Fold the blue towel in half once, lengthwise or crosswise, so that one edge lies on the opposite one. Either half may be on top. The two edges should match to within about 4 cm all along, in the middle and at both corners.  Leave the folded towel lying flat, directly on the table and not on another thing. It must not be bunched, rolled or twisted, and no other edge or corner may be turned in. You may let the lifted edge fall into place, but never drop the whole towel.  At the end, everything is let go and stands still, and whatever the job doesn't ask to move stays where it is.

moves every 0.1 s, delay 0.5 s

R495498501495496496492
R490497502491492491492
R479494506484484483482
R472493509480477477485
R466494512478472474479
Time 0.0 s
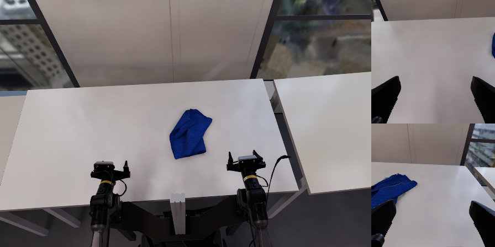C556 R566751382492528596600498509100 L424761375499544590600502500100

R463497514478469474486
R460502515480466476480
R455506515480464479485
R451510515481462481480
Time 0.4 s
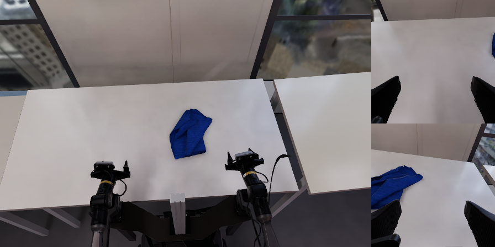C556 R560750383483544588596488525079 L424761375499544590600502500100

R449514515482461483486
R446520512483460485487
R444524510484459488493
R443530506484458490500
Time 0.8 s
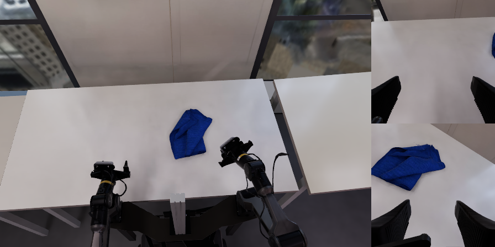C556 R547749389470570565574473562052 L424761375499544590600502500100

R442535503484457492500
R447535498486461495500
R453534495487465497500
R465527493489474499500
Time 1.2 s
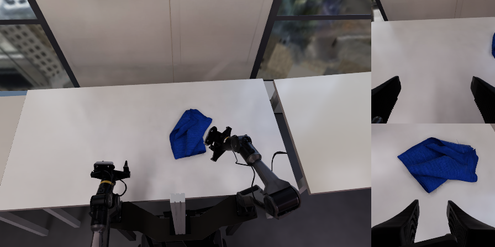C556 R529755394463587533534479592033 L424761375499544590600502500100

R474521493491480500500
R486511494494489500500
R493505496497494500500
R497502497498498500500
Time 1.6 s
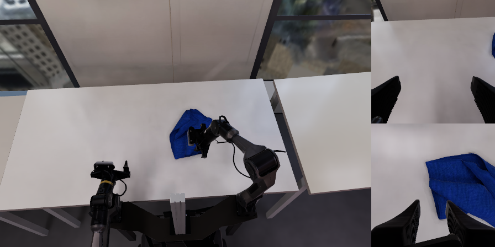C556 R511767396462593502489493599033 L424761375499544590600502500100

R498501497
R498501497
R499501497
R499501498
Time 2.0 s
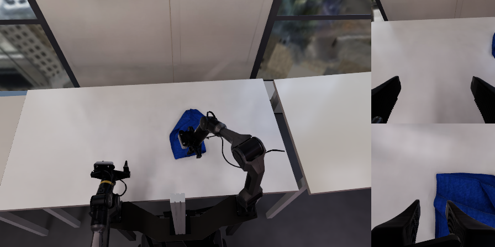C556 R505772395463592490473500596033 L424761375499544590600502500100

R499501498
R499501497
R499501497
R498501498
R499501498
R499501498
R492514501
R485526505
R484529507
R484528507
R486524505
R487521504
R489518503
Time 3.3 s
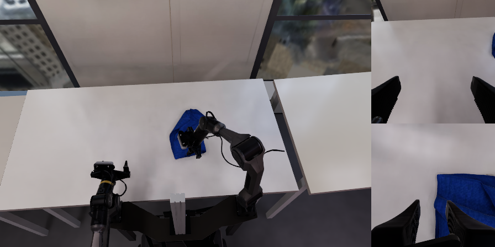C556 R504775395464593488473502596033 L424761375499544590600502500100

R491514503
R493512502
R494510501
R495510501
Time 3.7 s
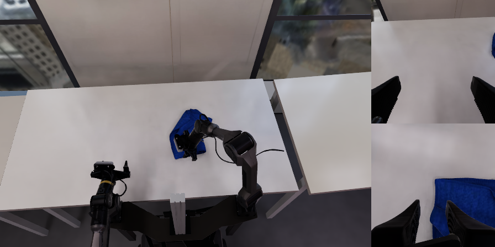C556 R499784396464593488472502596033 L424761375499544590600502500100

R495510500
R496511500
R496510499
R497507499499500500467
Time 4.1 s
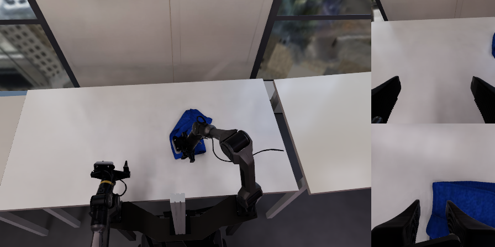C556 R497788397464592488472502596033 L424761375499544590600502500100

R498505499499500500467
R499504499499500500483
R499503499499500500492
R499503499499500500492
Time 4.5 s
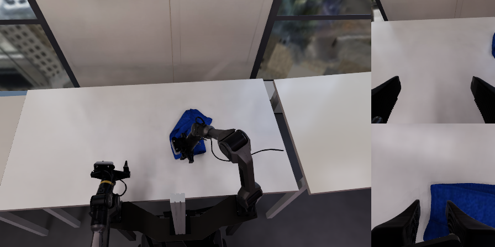C556 R496791397464592488472501596033 L424761375499544590600502500100

R499503499499500500492
R499503499
R499503499
R499503499
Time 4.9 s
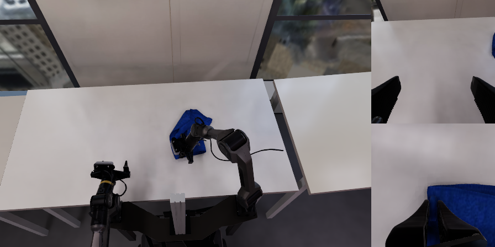C556 R496791397464592488472501596009 L424761375499544590600502500100

R499503499
R499503499
R499502499
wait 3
R500487501497501506492
R500474502493501511492
R500461506490504516492
R499451510490507519492
R499447516492511520492
R499446520494513519492
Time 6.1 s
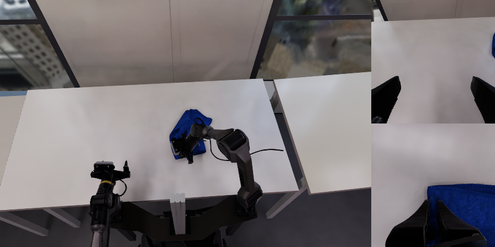C556 R496792397463592488473502596009 L424761375499544590600502500100

R500448525496516517492
R500450528497517516492
R503454532498519515492
R505456535497520514492
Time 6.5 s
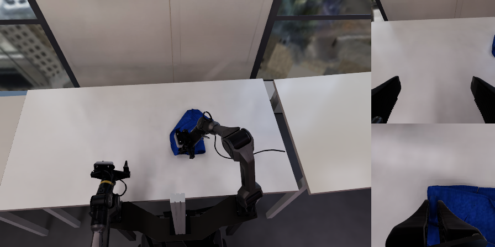C556 R496780401445582482480508598009 L424761375499544590600502500100

R508459539496521512492
R510461541496522511492
R513467540495521509492
R515472540495521508492
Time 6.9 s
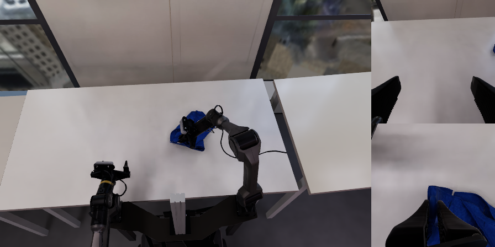C556 R496766410429570492497508600009 L424761375499544590600502500100

R513478533496517506492
R515486534495516506492
R518492536493516506492
R517496533493515505492
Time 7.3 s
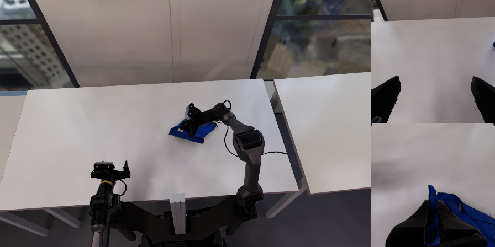C556 R498756423422562507520514597009 L424761375499544590600502500100

R519502533492515505492
R521507534491515505492
R520508531492513505492
R521512530491513506492
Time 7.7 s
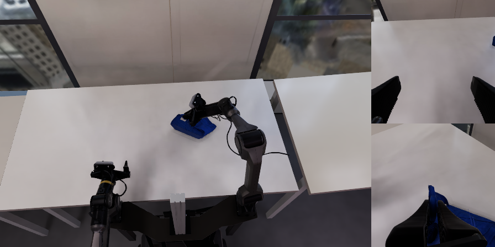C556 R503751435420558519536520591009 L424761375499544590600502500100

R522517529489513508492
R520517526490511508492
R520520523489510509492
R519519519489509509492
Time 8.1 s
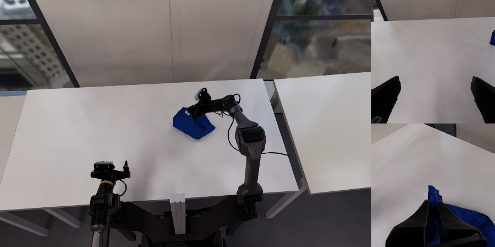C556 R509754445421556526548530582009 L424761375499544590600502500100

R516517516490507510492
R511509509493504508492
R508506505494503507492
R507505504495502507492
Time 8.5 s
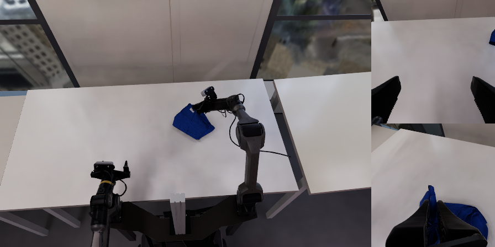C556 R516762454421554530556542571009 L424761375499544590600502500100

R506506504495502507492
R506505503495502506492
R506503502496502505492
R505502502497502505492
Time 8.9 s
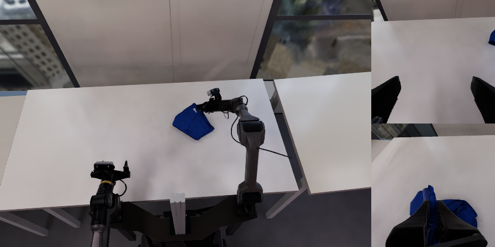C556 R520768458420551532558553562009 L424761375499544590600502500100

R505501502497501505492
R505502502497501505492
R504501501497501504492
R503498500498500503492
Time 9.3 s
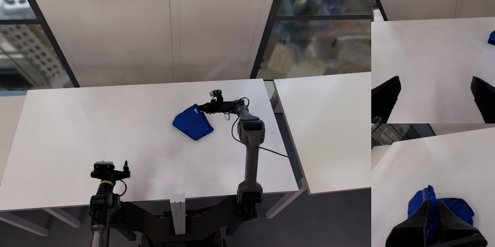C556 R522772459418548532557558558009 L424761375499544590600502500100

R502496499
R501495499
R501495498
R501495498
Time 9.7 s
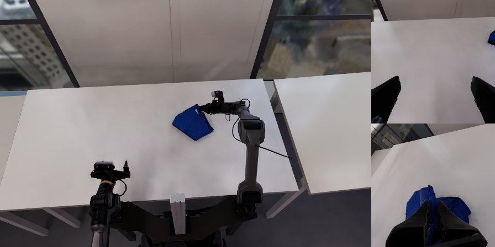C556 R523775460418547532557562554009 L424761375499544590600502500100

R501495498
R501495498
R501495498
R501496499
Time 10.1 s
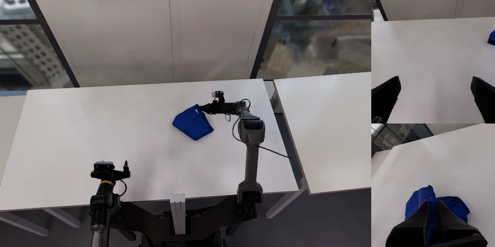C556 R523775461418547532556563554009 L424761375499544590600502500100

R500497499
R500498500
hold
hold
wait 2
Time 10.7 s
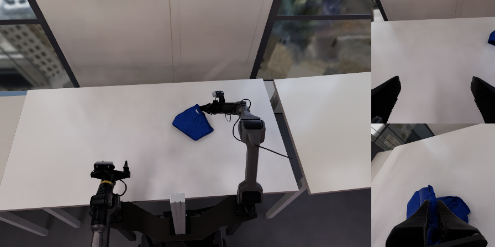C556 R524774460417546531555564554009 L424761375499544590600502500100

R500499500500500500537
R500499500500500500537
R500499500500500500526
R500499500500500500507
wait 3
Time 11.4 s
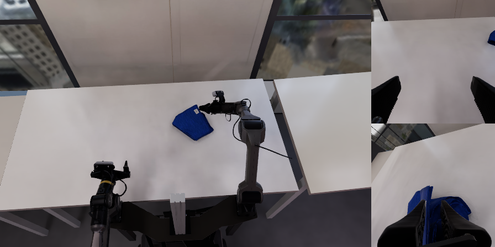C556 R523774460417545531555564554038 L424761375499544590600502500100

R509492496501500500516
R517484493501500500516
R519473492501500500507
R517465492
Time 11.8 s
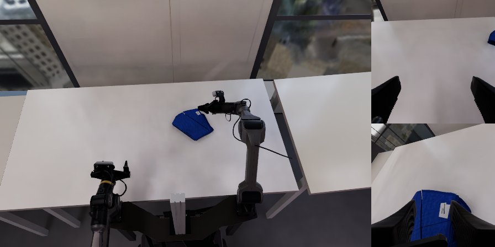C556 R523774460417545531555564553044 L424761375499544590600502500100

R509460493
R504457495
R501469497
R500483498
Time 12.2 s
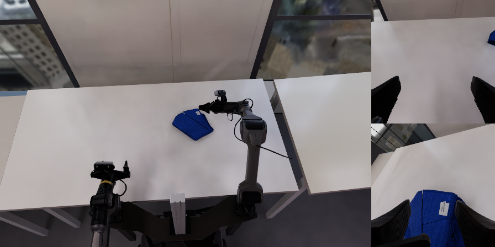C556 R528770460416544532555564554059 L424761375499544590600502500100

R500495498
hold
hold
hold
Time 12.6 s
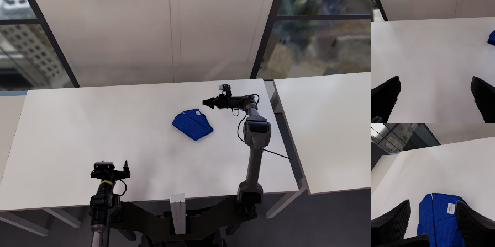C556 R530757459416544532554564554059 L424761375499544590600502500100

hold
hold
hold
hold
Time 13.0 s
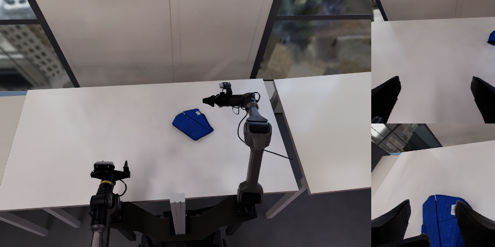C556 R530756458416544532554565554059 L424761375499544590600502500100

hold
hold
hold
hold
hold
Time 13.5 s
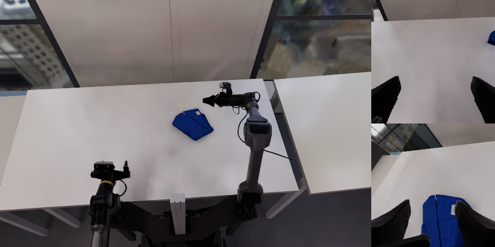C556 R530755458416544532554564554059 L424761375499544590600502500100

hold
